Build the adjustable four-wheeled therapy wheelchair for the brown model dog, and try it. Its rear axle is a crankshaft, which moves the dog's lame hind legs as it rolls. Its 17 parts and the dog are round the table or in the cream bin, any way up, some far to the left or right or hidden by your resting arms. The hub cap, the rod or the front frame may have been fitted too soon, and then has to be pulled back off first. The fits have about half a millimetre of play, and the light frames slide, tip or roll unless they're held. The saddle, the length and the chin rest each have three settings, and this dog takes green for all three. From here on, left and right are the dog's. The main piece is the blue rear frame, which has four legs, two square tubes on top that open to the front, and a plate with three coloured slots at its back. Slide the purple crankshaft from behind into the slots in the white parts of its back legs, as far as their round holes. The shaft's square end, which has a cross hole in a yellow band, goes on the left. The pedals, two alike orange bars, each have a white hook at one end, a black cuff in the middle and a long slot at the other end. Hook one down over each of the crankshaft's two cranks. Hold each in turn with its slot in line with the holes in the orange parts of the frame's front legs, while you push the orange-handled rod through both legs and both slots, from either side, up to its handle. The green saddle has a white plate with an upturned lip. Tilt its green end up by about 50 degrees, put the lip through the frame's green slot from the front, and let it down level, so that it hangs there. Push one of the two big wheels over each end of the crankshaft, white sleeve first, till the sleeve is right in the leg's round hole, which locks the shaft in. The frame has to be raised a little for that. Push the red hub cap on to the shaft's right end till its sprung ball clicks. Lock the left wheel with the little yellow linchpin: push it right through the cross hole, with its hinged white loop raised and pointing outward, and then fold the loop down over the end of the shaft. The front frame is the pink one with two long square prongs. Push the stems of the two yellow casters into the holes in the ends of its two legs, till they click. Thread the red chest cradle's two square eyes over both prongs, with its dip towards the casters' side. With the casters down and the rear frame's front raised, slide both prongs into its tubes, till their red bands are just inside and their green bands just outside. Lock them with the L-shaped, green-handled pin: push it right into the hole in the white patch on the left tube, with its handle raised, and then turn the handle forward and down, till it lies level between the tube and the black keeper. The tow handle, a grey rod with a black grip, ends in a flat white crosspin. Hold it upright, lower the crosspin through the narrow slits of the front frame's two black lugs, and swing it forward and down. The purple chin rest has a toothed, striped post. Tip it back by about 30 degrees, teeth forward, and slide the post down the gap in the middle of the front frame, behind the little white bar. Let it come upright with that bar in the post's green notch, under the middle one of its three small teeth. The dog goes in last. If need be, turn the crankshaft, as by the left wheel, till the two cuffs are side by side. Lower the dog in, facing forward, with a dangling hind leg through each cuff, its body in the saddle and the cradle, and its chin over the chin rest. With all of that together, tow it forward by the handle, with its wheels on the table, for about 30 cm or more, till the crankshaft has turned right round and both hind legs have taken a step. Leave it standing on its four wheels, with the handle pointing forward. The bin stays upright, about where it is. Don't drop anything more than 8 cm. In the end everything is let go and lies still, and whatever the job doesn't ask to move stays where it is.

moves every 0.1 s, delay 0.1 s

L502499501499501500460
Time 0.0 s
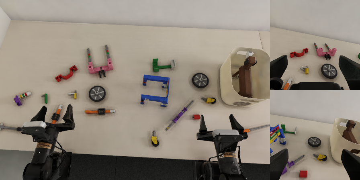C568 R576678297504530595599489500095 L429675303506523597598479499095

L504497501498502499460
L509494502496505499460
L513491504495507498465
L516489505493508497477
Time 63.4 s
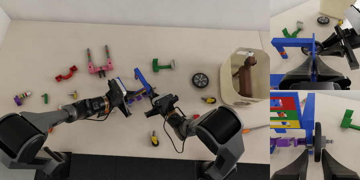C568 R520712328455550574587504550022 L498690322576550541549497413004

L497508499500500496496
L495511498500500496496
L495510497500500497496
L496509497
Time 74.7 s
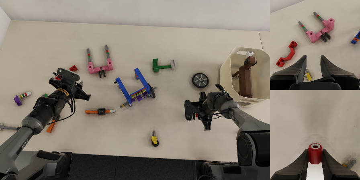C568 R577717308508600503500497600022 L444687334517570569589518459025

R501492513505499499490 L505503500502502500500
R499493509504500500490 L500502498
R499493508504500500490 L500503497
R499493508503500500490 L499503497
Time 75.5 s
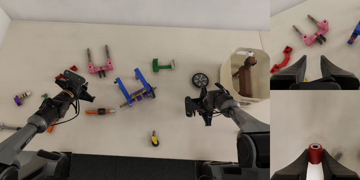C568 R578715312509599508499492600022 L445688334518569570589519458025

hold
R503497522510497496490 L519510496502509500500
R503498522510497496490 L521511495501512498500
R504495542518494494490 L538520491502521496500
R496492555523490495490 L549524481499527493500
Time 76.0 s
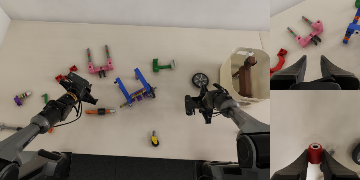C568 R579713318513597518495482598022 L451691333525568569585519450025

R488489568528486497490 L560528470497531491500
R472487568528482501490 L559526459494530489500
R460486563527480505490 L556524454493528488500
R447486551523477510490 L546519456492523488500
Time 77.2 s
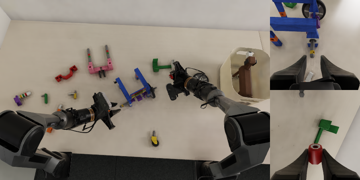C568 R546704354472573563461432562022 L479707312567565537551497414025

R497503500 L501498503
R497503500 L501498503
R497503499 L501498503
R498503500 L501499502
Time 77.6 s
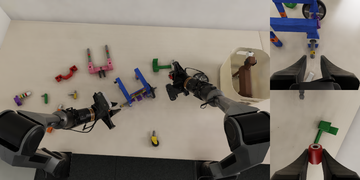C568 R545704354471573563461431561022 L479706313567564537551497414025

hold
hold
hold
hold
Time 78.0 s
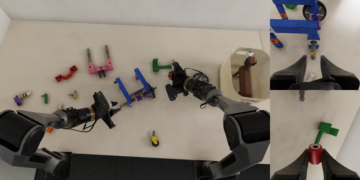C568 R545705354470572562461431562022 L480706313567564537551497414025

hold
L503503502
L507506504
L510508506499501500500
L512509508
L513509508500502499500
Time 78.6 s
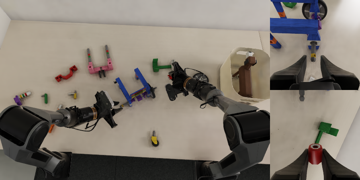C568 R545705354470572562461431562022 L482709315567565536550496414025

L513510507
L510507506
L508505505
L505502503
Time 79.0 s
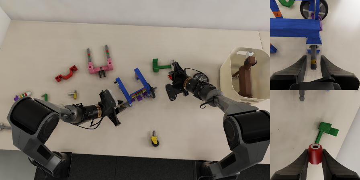C568 R545705354470572562461431562022 L485712317568565535549496413025

L503501501
hold
hold
L501499500500501500474
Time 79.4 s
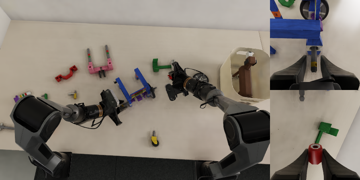C568 R545705354470572562461431562022 L486712317568565536549496413025

L500499500500501500474
L500499500500501500488
L500500499500501500490
L500500499500500500490
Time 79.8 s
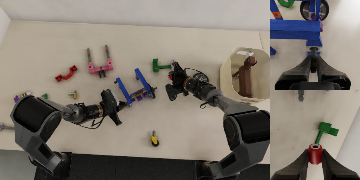C568 R545705354470572562461431562022 L486712317568565535549497413010

L500499500500500500490
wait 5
R497502498
R494505497500500501490
R490510493500501501490
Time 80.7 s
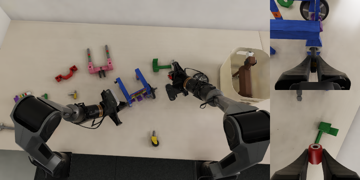C568 R544705354470572563462431561022 L486712317568565535548496413010

R487516489499501501490
R487520486499502500490
R488521485499503499490
R486515485
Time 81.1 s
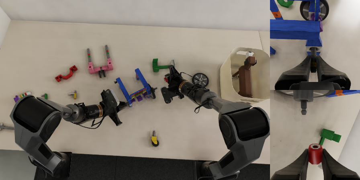C568 R539710351471572563464431562022 L486712317568565535548496413010

R485509485
R487505488
R490503490
R495502494
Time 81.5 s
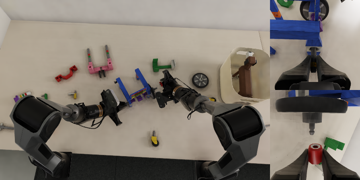C568 R535712348472572563464431563022 L486712317568565535548496413010

R498502496
R500502496
R500502496
R500501496
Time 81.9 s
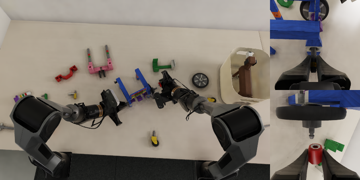C568 R534712348473572564464431563022 L486712317568565535548496413010

R501502496
R501501497
hold
hold
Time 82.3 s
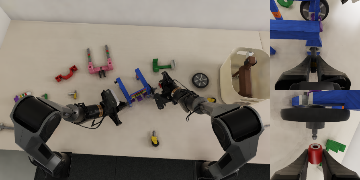C568 R534712347473573563464432563022 L486712317568565535548496413010

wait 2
R497498498499498502490
R495498496498495504490
R493499494497494505490
R495499495497494505490
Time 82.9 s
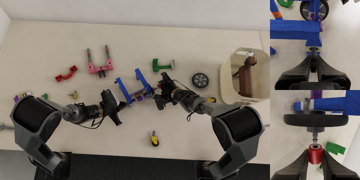C568 R532712345468573560463432563022 L486712317568565535548496413010

R498499497498496503490
hold
hold
R501498502
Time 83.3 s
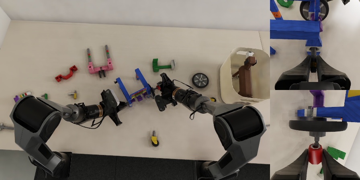C568 R531713344464573557462432563022 L486712317568565535548496413010

R501498502
R501498502
R501499501
hold
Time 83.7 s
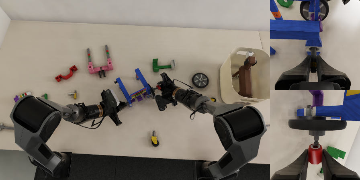C568 R532712344464573558463432563022 L486712317568565535548496413010

hold
hold
R501499501
R501498502501499501490
R501498502
R500499501
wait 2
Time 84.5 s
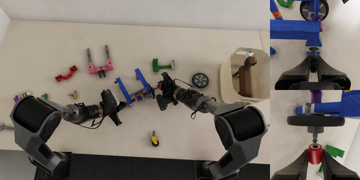C568 R532712345463572558463431562022 L486712317568565535548496413010

hold
hold
R500501500499501499490
hold
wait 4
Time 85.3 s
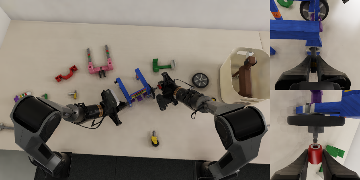C568 R532712345463573558463431562022 L486712317568565535548496413010

hold
hold
hold
hold
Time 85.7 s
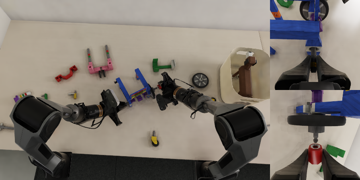C568 R532712345464573558463432563022 L486712317568565535548496413010

R499500500
R498500499
R497500499501500500490
R497500498
R497500498
R497501497501499499490
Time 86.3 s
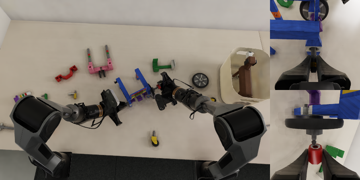C568 R531712345464572559463431563022 L486712317568565535548496413010

R497502496
R497502496
R497502495501499499490
R497502494
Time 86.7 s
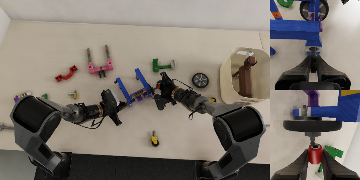C568 R531712345465572560464431562022 L486712317568565535548496413010

R497502494
R497502494
R497502494
R497502494
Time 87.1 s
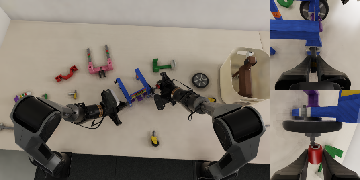C568 R531711345466572560464430562022 L486712317568565535548496413010

R497502495
R497502496
R496502497
R500500500500500500490
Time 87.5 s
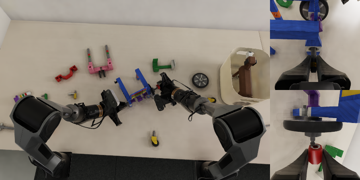C568 R531711345466572560463431562022 L486712316568565535548497412010

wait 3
R498500499
R497500498
R497500498
R496501498
R496501498
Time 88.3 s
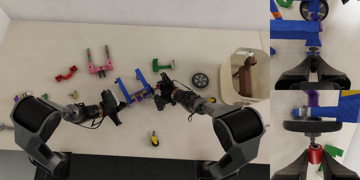C568 R531711345466572561464430562022 L486712316568565535548497412010

R495500498
R495501497
R495501497
R495501497
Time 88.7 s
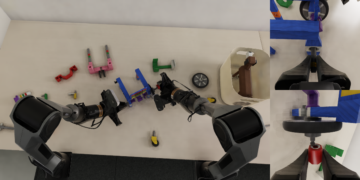C568 R531711345466572561465430562022 L486712316568565535548497412010

R495501497
R494501497
R494501497
R494501496
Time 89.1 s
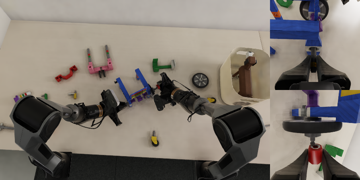C568 R531711345467572561465430563022 L486712317568565535548497412010

R494501496
R494501496
R494501496
R494501496
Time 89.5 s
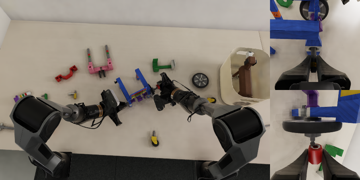C568 R531711345467572561465430563022 L486712316568565535548497412010

R494501496
R494501496
R494501496
R494500496
R493500496
R493500496
R493501496
R493501497
R493501497
R493502497
R493502497
R493502496
R493502496
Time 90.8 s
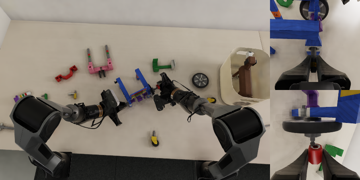C568 R531711345467572561465430563022 L486712316568565535548497412010

R493503496
R494502495
R494502495
R493502495
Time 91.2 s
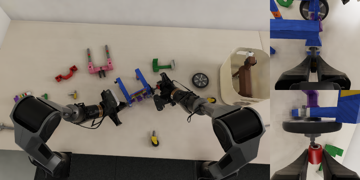C568 R531711345467572561465430563022 L486712316568565535548497412010

R493502494
R494501494
R494501494
R493501494
R493500495
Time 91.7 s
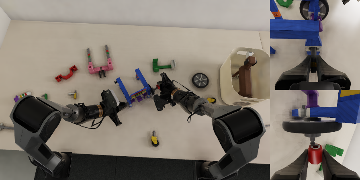C568 R531711345467572561466430563022 L486712316568565535548497412010

R493500495
R493500496
R492500496
R492500496
R492500497
R491500497
R491500497
R491501498
R491501498
R491501498
R491501499
R491502499
R491502498
R491503498
R492503498
R492503498
R492503498
R492504497
R492504497500497500490
R492503496500497500490
R492503496
